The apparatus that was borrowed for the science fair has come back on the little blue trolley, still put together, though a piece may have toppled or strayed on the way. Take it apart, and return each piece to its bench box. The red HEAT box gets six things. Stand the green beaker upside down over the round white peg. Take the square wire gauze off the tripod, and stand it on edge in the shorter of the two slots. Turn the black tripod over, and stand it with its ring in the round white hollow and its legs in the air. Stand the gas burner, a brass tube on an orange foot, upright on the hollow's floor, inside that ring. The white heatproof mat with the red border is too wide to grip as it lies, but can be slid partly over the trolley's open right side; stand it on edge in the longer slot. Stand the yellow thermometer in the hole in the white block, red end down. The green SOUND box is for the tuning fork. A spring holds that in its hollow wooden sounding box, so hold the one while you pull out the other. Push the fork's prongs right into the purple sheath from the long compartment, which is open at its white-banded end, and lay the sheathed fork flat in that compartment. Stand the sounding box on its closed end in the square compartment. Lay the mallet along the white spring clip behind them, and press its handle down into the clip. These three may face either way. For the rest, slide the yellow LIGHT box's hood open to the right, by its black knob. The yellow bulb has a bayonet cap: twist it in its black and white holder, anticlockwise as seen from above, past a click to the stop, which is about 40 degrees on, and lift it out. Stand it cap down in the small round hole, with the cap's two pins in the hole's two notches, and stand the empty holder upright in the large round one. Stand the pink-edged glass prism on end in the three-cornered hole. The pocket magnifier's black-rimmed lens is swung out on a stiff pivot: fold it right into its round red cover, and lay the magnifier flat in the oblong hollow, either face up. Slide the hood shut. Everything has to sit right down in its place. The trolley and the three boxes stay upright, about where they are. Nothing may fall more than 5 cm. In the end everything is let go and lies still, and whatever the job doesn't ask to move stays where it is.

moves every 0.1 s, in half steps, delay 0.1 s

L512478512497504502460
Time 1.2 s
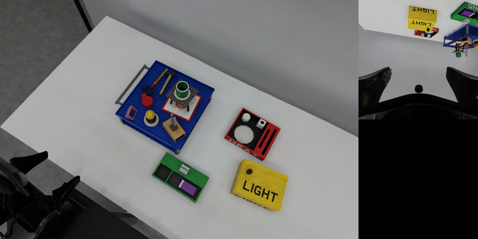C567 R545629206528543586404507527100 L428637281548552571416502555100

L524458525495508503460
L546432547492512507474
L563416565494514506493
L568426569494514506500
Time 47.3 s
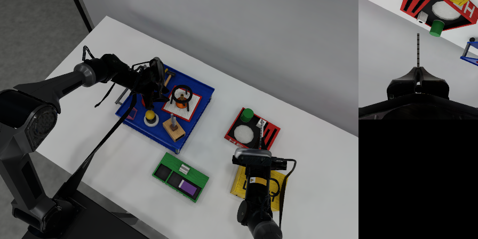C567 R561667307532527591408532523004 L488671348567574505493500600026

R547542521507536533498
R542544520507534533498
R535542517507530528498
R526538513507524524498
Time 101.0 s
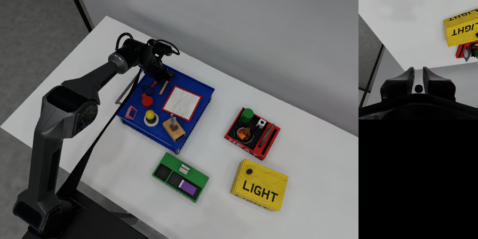C567 R589634227537584539428500569015 L480685377520594528418501558025

hold
hold
hold
hold
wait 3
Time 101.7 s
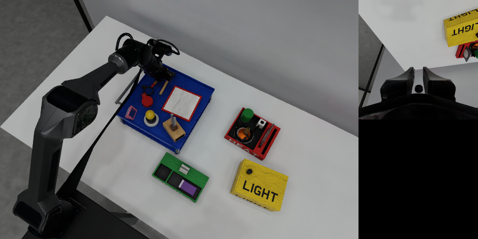C567 R589634227537584539428500569015 L480685377521594529418501557025

hold
hold
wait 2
L502502499498502501474
L502502499498502501474
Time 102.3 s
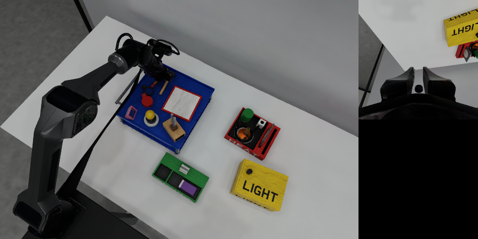C567 R589634227537584539428500569015 L480685377521594529418501558018

L500502500498500501489
L497502499499500503494
L498502501499500503494
L498502501498500501494
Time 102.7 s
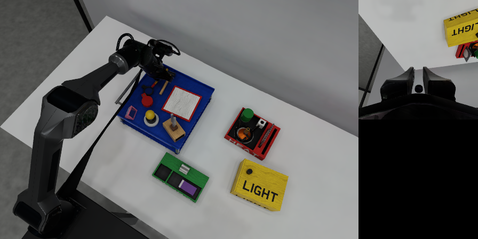C567 R589634227537584539428500569015 L481685377521594529418500558007

hold
hold
hold
hold
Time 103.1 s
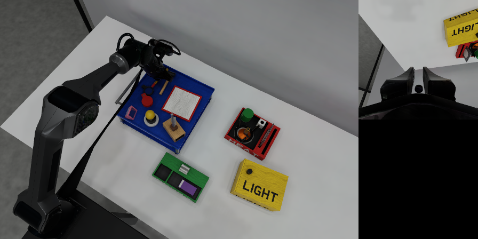C567 R589634227537584539428500569015 L481685377520594528418500558007

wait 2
R494504510504506511507 L506472494502502499494
R488510523509512520507 L514444487503502498494
R489510520508512518500 L512446488
R486510524510514522500 L527426482512504493494
R486508527512516525500 L538410478518504487494
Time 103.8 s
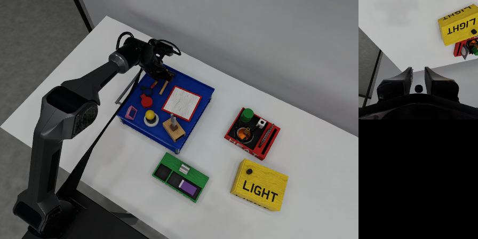C567 R588635230533585540432492573021 L481683374520594526419500559007

R486508527511516523500 L540412477520504486494
R481510527512516525500 L546412471524504481494
R479510528511518526500 L549414465526504480494
R481508527511518526500 L549418465526504480494
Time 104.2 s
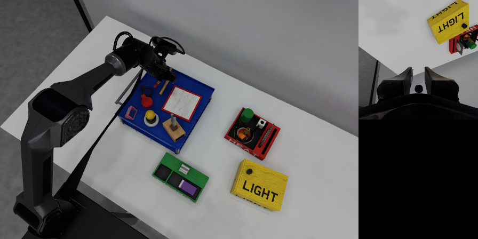C567 R586637234526586543441479578021 L486673369525591532421500561007

R482508529511518526500 L552420458526504478494
R482508529510518529500 L552420451525506476494
R481508527509516527500 L549426453525506476494
R479506528509518527500 L551430449524506474494
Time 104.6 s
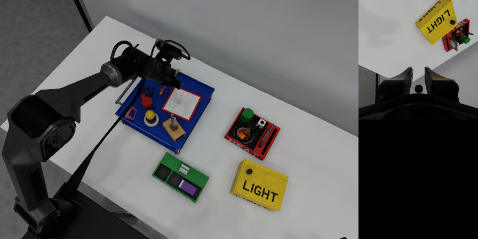C567 R584638239518587546454466582021 L492665361533585540423501563007

R479506528507518528500 L553432444525508472494
R481506527506518526500 L551436445523508473494
R481508527507516528500 L551442440521508472494
R479508528507516528500 L550448434518510471494
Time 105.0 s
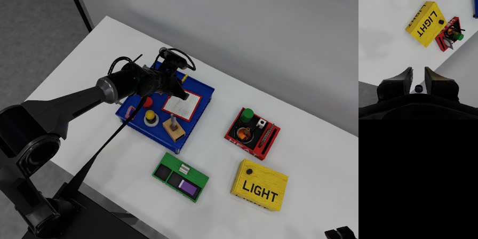C567 R582639243510587548468457584021 L499659351544578546426502567007

R479506528506516526500 L547454433516510472494
R479506528505518529500 L547466429513510474494
R478506529505520529500 L547474426511510475494
R478506526504518528500 L542478429508510477494
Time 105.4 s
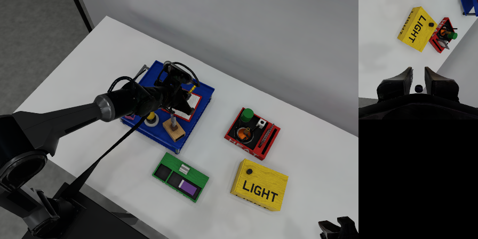C567 R580640248502586551483450585021 L506658339554571546431505572007

R477504527504518530500 L544448468515506470494
R479504531504518530500 L545416502523502464494
R479504528503516529500 L543404521525500463494
R480504525502516527500 L546426492520506463494
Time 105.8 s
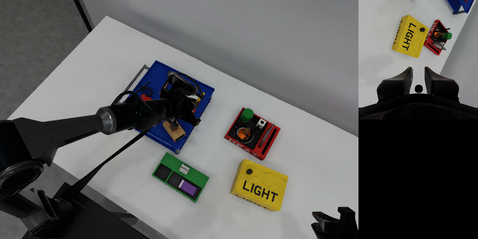C567 R577641253495585553501447585021 L512656334562562548434509574007

R479504524502516527500 L552450458514512464494
R478504526503516529500 L557468432511518463494
R477504527501516530500 L561480423509520467494
R477504527501516530500 L562486424504518467494
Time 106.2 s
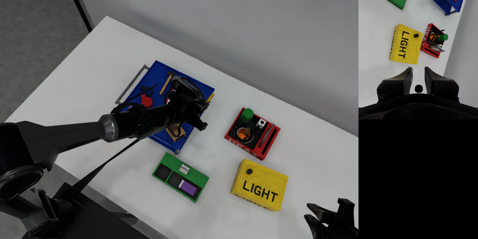C567 R575641257488583555516447583021 L519652329573549548440513579007

R478504526501516530500 L562494427502516468494
R478504526499516531500 L564498431500516468494
R478502526499516531500 L565498432500516468494
R476502526499516531500 L563498433500516468494
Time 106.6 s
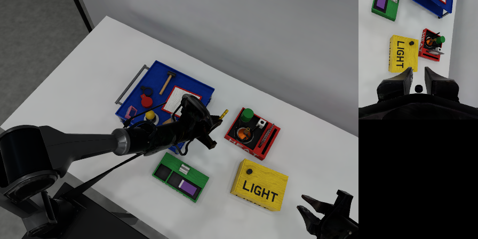C567 R573642262481580557532451581021 L529655317583538540450520584007

R476504526499516531500 L560502433498516469494
R476504526497516530500 L557506432498516469494
R477502527497516530500 L556510433496514470494
R476502530497520534500 L551506440497514471494
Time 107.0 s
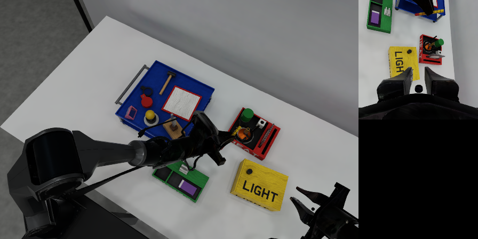C567 R570643266475577558547457577021 L538661307590529532461527588007

R473504534495522540500 L548502447496512472494
R471504538495524542500 L532486467498508476494
R470504540493524543500 L519474482499504482494
R469504539493522543500 L511466491501502486494
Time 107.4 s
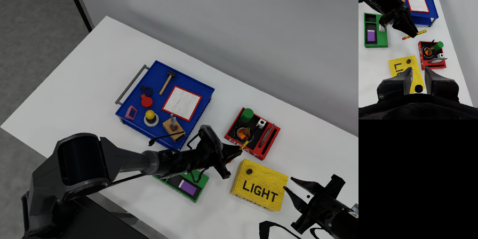C567 R567644272468573560564470570021 L544666299594523526468532589007

R469504539491522544500 L510464494502500487494
R468504537491522544500 L510466494502502487494
R468504537489522545500 L509466495503502489494
R468504537489522545500 L506472499501500490494
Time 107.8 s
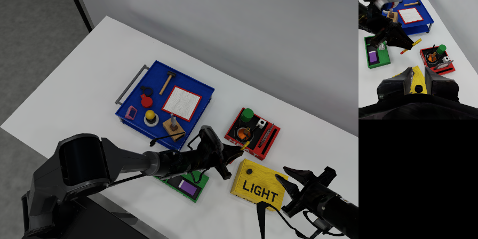C567 R564646279461568562578489561021 L545665299594521525469532589007

R469504539489522545500 L503480498501500495494
R468504537489520545500 L503484498
R470504536488520546500 L502488499
R470506536487520545500 L501492502
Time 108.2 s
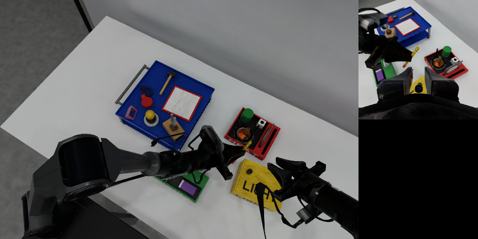C567 R561648286454561564586512550021 L545663298595518525470533590007

R470506536487520545500 L499496503
R476502523491512533500
R479500519491510528500
R481498518492510526500
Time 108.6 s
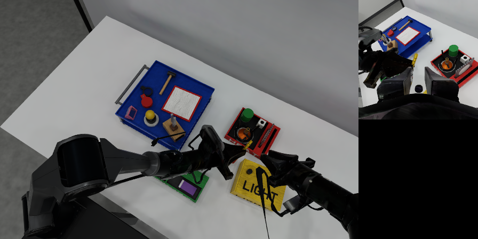C567 R558650291449556566586532539021 L546662298595517525470533590007

R480500517490510527500
R480500514492508523500
R482500513494506522500
R482498513494506522500
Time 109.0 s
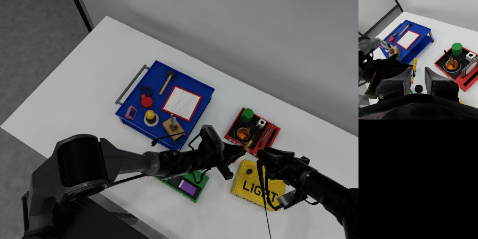C567 R556651294447553566584543532021 L546662298595517525470533590007

R482498513494506522500
R483498510493504520500
R485496506495502515500
R487496501497500511500
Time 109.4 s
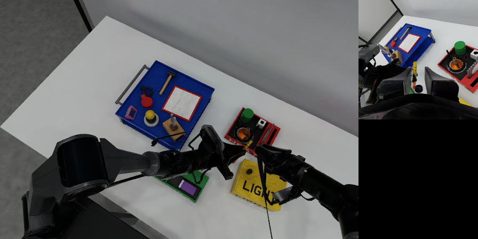C567 R555652296446551567582551527021 L546662298595517525470533590007

R487494498500498507500
R489494497499498505500
R489494497
R489496497
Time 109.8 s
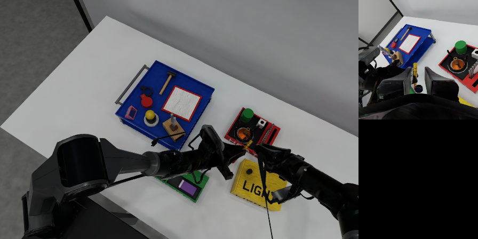C567 R555652297445550567581553526021 L546662298595517525470533590007

R491496496
R495498499
hold
hold
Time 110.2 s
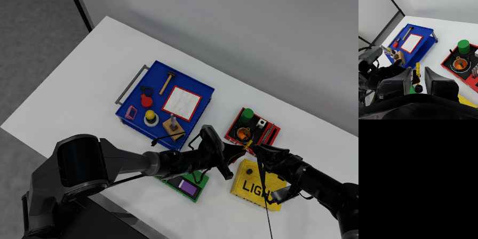C567 R554651297444550566580554527021 L546662298595518525470533590007

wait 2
R494508510502502499500
R488516519
R488522523
R494522522502504496500
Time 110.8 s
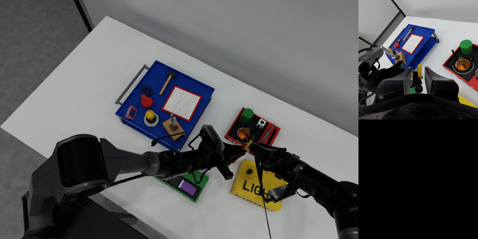C567 R552652298443549566579555527021 L546662298595518525470533590007

R498518520502504496500
R498512517502502496500
R496512516
R497512515
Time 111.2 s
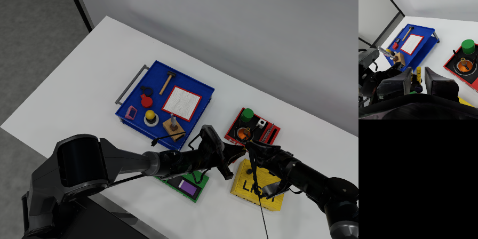C567 R550655300444549567579556526021 L546662298595518525470533590007

R499510514
R500506507502502499500
R499500503501500502500
hold
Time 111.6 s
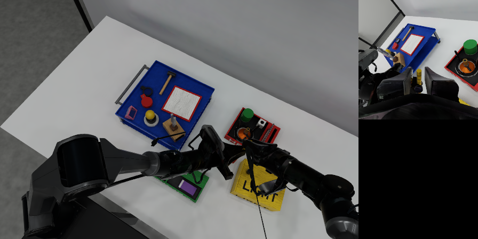C567 R549656302443548567579556526021 L546662298595518525470533590007

hold
hold
hold
hold
R501502502501500497479
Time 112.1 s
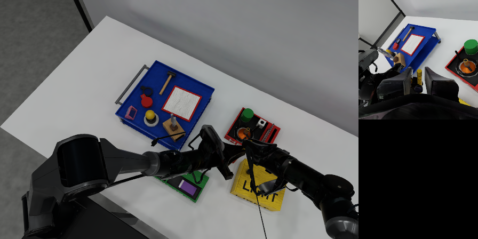C567 R548656302443548566578556526021 L546662298595518525470533590007

R500500500502500499479
R500500500500500500492
R500500500500500500494
R500500500500500500494
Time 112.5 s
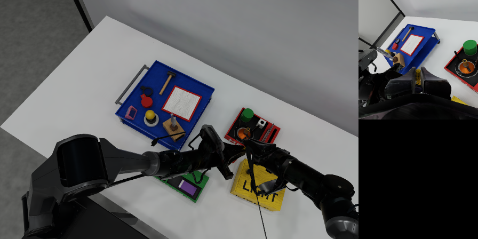C567 R549656302443548567579556527007 L546662298595518525470533590007

R500500500500500500494
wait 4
L500502500500500500514
L500502500500500500512
L500502500500500500507
hold
hold
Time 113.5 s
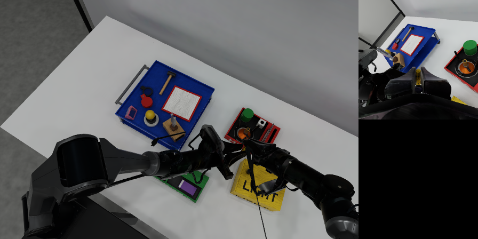C567 R549656302443548567579555527007 L546662298595518525470533590018

hold
R515490521511500491494 L470494501501498502500
R532478544523498484494 L442486504505496504500
R529480538521498485494 L448486502
R534484543521500485494 L443480505503496505500
R542490545520502483494 L432478507502494511500
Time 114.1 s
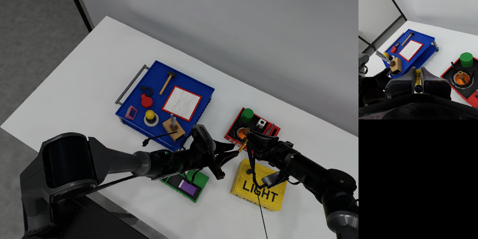C567 R551653307444545570581548534007 L538661299594520527468531589018

R552490553524502481494 L418478506502492515500
R558496559526502478494 L414482511500490521500
R561504562526504478494 L412484516500488521500
R562508563525504476494 L413486521499488522500
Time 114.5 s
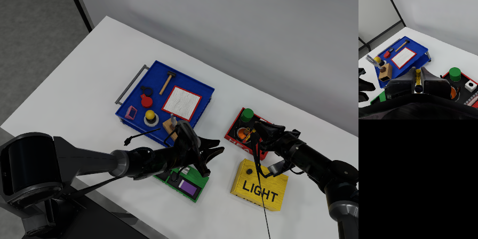C567 R557653315447540574584536541007 L526656300591526531462528588018

R562522563524504477494 L414490523499488522500
R562532563524504477494 L414494520499488522500
R562538563524504477494 L415498517499488522500
R548528544515504482494 L441502509498492517500
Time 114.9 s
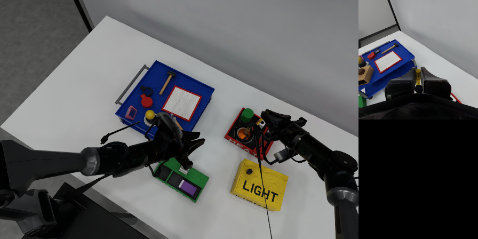C567 R565657326451536579587520545007 L512652304586535538452525584018

R544534537512504484494 L441504509498492517500
R545542538513504483494 L432504514498490520500
R550556543515504482494 L418504518499488522500
R545556534513504486494 L414504523499484522500
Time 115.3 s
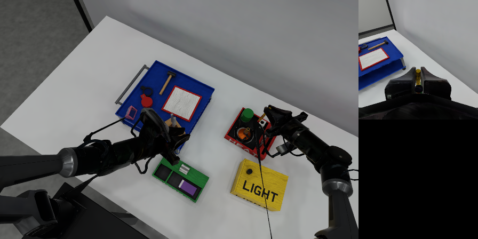C567 R570664333453534582588509547007 L501650307580542543445522580018

R536546523507504489494 L412502524498484520500
R531534517507504492494 L413500525499484519500
R525518511505504493494 L437502516498488513500
R520506507504504495494 L440498516498488513500
